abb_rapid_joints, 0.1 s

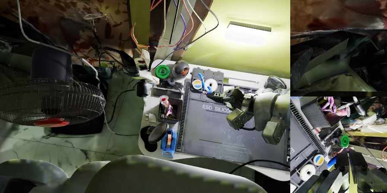R joints -139 -6 85 126 -15 26 -25, 339 -118 197, 20 70 -68, 32 61 72, 5. L joints 85 -25 -65 -83 -15 35 71, 424 564 161, 50 -30 -82, -51 -86 0, 101. Camera 107 36 974, 23 5 -97, 21 -98 0
T_ROB_R: MoveAbsJ [-139.3,-6.3,84.8,125.7,-15.0,26.0,-25.2], vmax, fine, tool0;
T_ROB_R: g_MoveTo 4.8;
T_ROB_L: MoveAbsJ [85.1,-25.3,-64.9,-82.7,-14.7,34.5,70.6], vmax, fine, tool0;
T_ROB_L: g_MoveTo 101.4;

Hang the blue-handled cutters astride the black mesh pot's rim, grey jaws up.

T_ROB_R: MoveAbsJ [-139.2,-10.8,85.0,123.7,-3.0,22.4,-27.6], vmax, fine, tool0;
T_ROB_R: g_MoveTo 0.0;
